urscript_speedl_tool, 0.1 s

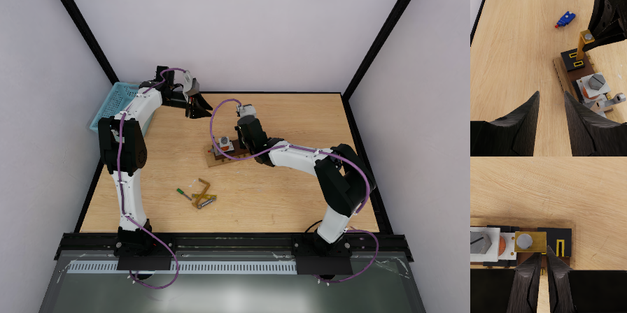R 35 732 520, -23 52 82, 96 -2 28, 5. L -96 655 585, 97 23 1, 0 7 -100, 28. Camera 849, 0 86 50, 100 0 0

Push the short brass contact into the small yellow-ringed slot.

speedl(in_tool([-0.012, 0.002, 0.004, 0.00, 0.00, 0.00]), a=5) # right
rq_move(255) # right
speedl(in_tool([-0.036, 0.024, 0.078, -0.13, -0.03, -0.07]), a=5) # left
rq_move(168) # left
